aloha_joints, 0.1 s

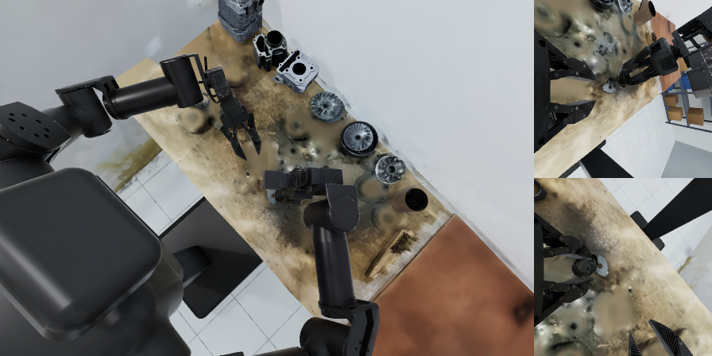R joints -47 -38 63 -100 18 4 88, 359 -80 92, -22 21 -95, 68 74 1, 38. L joints -19 39 -27 -103 -1 11 -83, 360 76 136, -19 -73 -66, -95 29 -5, 39. Camera 242 -123 912, 13 13 -98, 74 -67 1
[-0.328, 0.674, -0.467, -1.802, -0.015, 0.186, -1.447, 0.38, -0.821, -0.670, 1.101, -1.744, 0.310, 0.068, 1.532, 0.37]

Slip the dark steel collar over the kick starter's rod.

[-0.328, 0.674, -0.467, -1.802, -0.015, 0.186, -1.447, 0.39, -0.798, -0.648, 1.129, -1.680, 0.335, 0.028, 1.485, 0.16]
